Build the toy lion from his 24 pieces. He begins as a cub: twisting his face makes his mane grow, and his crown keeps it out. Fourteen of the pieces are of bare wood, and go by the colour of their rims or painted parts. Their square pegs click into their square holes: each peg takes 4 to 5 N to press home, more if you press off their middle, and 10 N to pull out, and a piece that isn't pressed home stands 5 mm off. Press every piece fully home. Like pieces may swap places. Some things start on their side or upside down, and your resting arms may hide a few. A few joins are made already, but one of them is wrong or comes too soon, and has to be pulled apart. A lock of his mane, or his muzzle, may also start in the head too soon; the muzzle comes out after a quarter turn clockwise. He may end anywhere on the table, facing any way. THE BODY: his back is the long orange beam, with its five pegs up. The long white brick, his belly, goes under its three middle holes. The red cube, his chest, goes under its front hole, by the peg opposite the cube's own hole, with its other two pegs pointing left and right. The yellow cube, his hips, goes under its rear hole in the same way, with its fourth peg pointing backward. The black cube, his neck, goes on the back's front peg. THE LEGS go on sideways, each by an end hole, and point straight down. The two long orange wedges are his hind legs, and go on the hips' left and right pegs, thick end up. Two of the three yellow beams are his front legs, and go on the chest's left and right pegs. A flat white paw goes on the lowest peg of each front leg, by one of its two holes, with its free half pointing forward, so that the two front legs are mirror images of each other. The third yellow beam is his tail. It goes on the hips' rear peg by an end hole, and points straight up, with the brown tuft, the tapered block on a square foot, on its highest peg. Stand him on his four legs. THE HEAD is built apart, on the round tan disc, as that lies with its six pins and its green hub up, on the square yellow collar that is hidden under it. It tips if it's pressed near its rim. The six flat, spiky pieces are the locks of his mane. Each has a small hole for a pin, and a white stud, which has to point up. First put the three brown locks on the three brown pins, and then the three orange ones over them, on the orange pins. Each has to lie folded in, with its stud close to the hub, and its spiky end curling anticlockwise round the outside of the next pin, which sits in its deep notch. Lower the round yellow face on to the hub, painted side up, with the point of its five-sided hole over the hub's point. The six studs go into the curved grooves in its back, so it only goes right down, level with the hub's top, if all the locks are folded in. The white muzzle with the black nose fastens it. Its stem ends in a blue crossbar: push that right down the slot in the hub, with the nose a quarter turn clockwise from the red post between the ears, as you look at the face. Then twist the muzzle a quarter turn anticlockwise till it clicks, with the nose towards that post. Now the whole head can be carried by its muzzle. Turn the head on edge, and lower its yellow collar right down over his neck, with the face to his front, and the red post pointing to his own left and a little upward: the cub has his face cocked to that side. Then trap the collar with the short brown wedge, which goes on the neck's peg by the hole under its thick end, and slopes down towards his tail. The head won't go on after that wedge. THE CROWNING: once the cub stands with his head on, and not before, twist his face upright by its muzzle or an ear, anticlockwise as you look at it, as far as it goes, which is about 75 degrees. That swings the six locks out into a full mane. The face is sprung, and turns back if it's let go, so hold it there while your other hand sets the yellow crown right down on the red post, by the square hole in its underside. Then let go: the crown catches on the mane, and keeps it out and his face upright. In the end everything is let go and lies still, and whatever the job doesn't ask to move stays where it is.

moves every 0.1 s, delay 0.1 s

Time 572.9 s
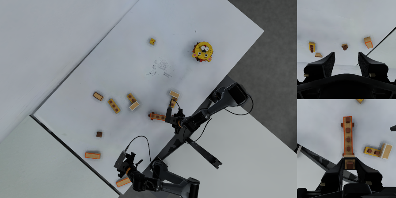C587 R534817232479598503519501598031 L456797181451580536448506415054

R498500502
R498500502
R498500502
R499500502
R499500502
R499500502
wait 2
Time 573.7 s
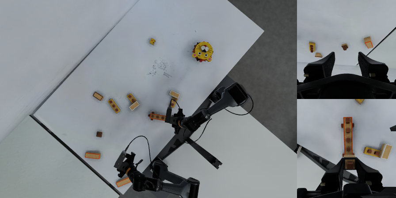C587 R534817232478598503519501598031 L456797181451580536448506415054

R500502501
R500505500500499500490
R500506499
R500506499
R500505499
R500504500
R500503500
